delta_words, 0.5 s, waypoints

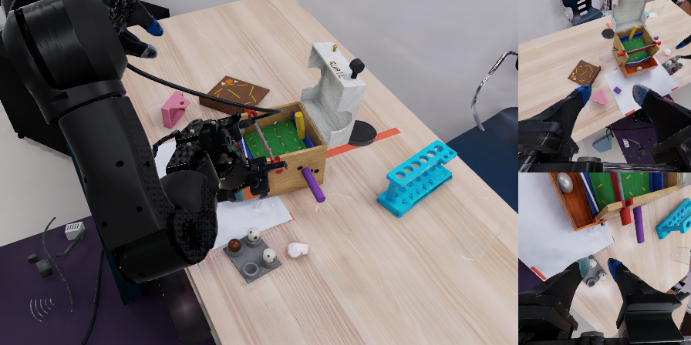R -12 674 584, 32 89 32, 94 -33 -1, 29. L -192 551 855, 82 57 -2, -2 0 -100, 66. Camera 771, 0 73 69, 100 0 0

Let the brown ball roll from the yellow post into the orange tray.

R left 36 down 40 near 57 tipaway 3 cw 21 tipleft 17 open 7 L right 0 tipaway 0 open 1
